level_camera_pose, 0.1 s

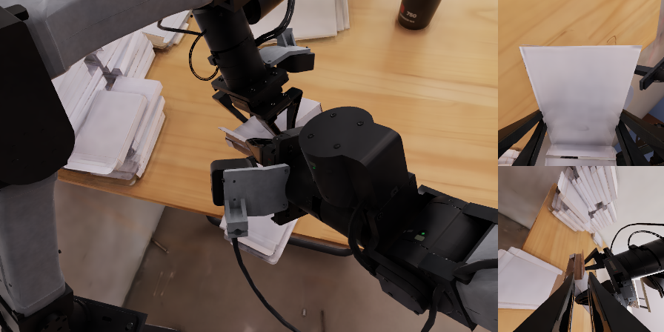R -31 391 223, -61 45 65, 6 -79 61, 21. L -16 444 298, 27 91 -32, 61 -42 -67, 86. Camera 558, -9 88 46, 100 10 0
R492598306439545565506421561021 L496611325527591468561458433086

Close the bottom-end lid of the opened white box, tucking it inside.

R492597308437545563509424564020 L496611325527591468562458433084
